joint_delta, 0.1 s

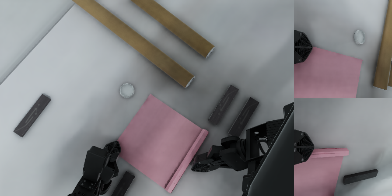R joints 30 -55 55 -138 48 32 15, 123 -28 31, 36 58 -73, 86 9 50, 0. L joints 6 42 -28 -116 2 31 -39, 331 81 18, 25 -68 -69, -94 -34 0, 0. Camera 194 96 844, 19 -22 -96, -76 -66 0

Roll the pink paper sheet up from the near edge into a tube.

R473508485489487506534500 L502500498501499506501500
